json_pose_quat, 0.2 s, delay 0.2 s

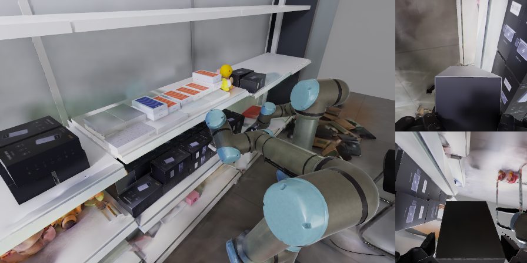R 398 -90 130, 5 98 -18, -98 1 -21, 88. L 381 4 219, 14 -63 -76, 98 -4 21, 66. Camera -66 779 830, 55 -65 -52, -76 -65 0
{"right": {"position": [0.398, -0.090, 0.130], "rotation": [0.510, -0.584, 0.497, 0.389], "gripper": 0.088}, "left": {"position": [0.381, 0.004, 0.219], "rotation": [0.302, 0.700, 0.625, -0.167], "gripper": 0.066}}

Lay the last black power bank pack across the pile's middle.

{"right": {"position": [0.397, -0.105, 0.133], "rotation": [0.508, -0.587, 0.494, 0.391], "gripper": 0.087}, "left": {"position": [0.379, 0.012, 0.229], "rotation": [0.301, 0.700, 0.625, -0.168], "gripper": 0.027}}
